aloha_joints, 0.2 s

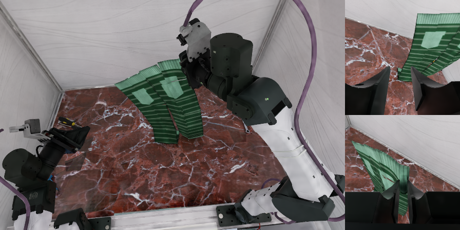R joints 37 82 114 -46 11 -10, 332 -103 483, 88 42 -23, 47 -86 22, 12. L joints 10 33 32 1 31 -35, 270 252 298, 94 -34 0, -28 -77 58, 34. Camera -89 -33 854, 57 -4 -82, -9 -100 -1
[0.172, 0.581, 0.556, 0.023, 0.533, -0.615, 0.38, 0.643, 1.434, 1.993, -0.796, 0.195, -0.182, 0.13]

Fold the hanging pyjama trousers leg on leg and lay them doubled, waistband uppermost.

[-0.142, 0.737, 0.601, 0.142, 0.162, -0.587, 0.38, 0.643, 1.434, 1.993, -0.796, 0.195, -0.182, 0.00]
